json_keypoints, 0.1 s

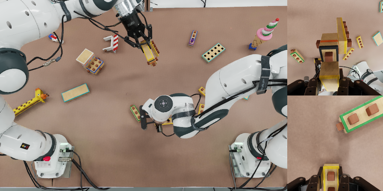R 131 -41 17, 0 1 -100, 99 12 1, 32. L 420 21 317, -43 -45 -78, 27 -89 37, 32. Camera -89 23 1038, 35 1 -94, 0 -100 -1
{"right": {"points": [130.3, -42.5, 136.6, 105.3, -44.5, 16.5, 156.5, -38.4, 16.8]}, "left": {"points": [471.9, 74.9, 410.9, 426.8, -2.5, 327.0, 412.7, 43.7, 308.0]}}

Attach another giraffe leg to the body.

{"right": {"points": [134.6, -34.4, 173.7, 124.8, -35.4, 53.6, 144.7, -33.1, 53.7]}, "left": {"points": [472.8, 92.1, 411.6, 421.3, 20.9, 329.4, 414.6, 38.1, 321.1]}}
